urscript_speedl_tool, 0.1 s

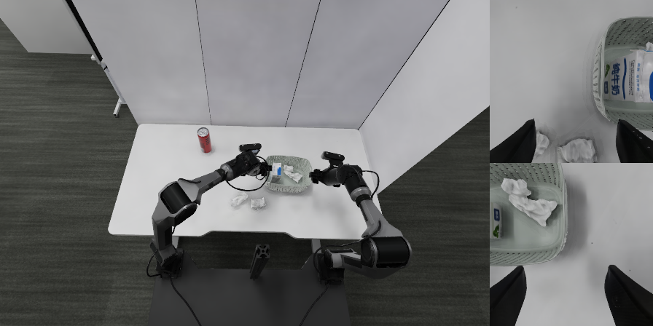R 322 889 453, -9 92 38, 98 14 -11, 59. L 58 895 491, 15 92 35, 99 -14 -6, 59. Camera 1069, 2 86 51, 100 -2 0

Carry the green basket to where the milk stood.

speedl(in_tool([0.000, 0.000, 0.000, 0.00, 0.00, 0.00]), a=5) # right
rq_move(103) # right
speedl(in_tool([0.000, 0.000, 0.000, 0.00, 0.00, 0.00]), a=5) # left
rq_move(101) # left
